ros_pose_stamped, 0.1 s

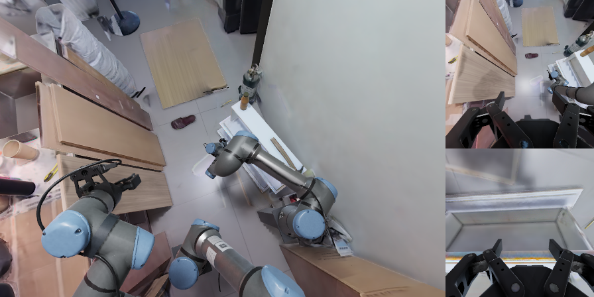R 611 -172 287, 13 -56 -82, 97 22 0, 87. L 376 335 1185, 48 2 -88, 0 -100 -2, 87. Camera 188 39 1847, 26 -9 -96, -33 -94 0
right_pose: {position: {x: 0.6115, y: -0.1716, z: 0.2870}, orientation: {x: 0.595, y: 0.746, z: -0.187, w: 0.233}}
right_gripper: {position: 0.0874}
left_pose: {position: {x: 0.3757, y: 0.3351, z: 1.1852}, orientation: {x: -0.969, y: 0.004, z: -0.246, w: 0.011}}
left_gripper: {position: 0.0874}

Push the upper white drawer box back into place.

right_pose: {position: {x: 0.6231, y: -0.1880, z: 0.2869}, orientation: {x: 0.594, y: 0.746, z: -0.187, w: 0.234}}
